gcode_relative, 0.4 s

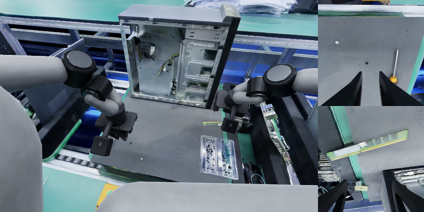R 487 -185 67, 39 0 -92, 25 96 11, 59. L 345 179 87, 1 1 -100, 19 98 1, 22. Base. Camera 61 55 507, 71 1 -70, 2 -100 0

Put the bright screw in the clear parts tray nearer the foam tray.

T1 G91 G1 X-1.7 Y-20.6 Z1.2 A0.6 B1.4 C0.0 S53.0
T2 G91 G1 X-2.0 Y-8.7 Z-2.0 A0.1 B-0.1 C0.0 S21.7
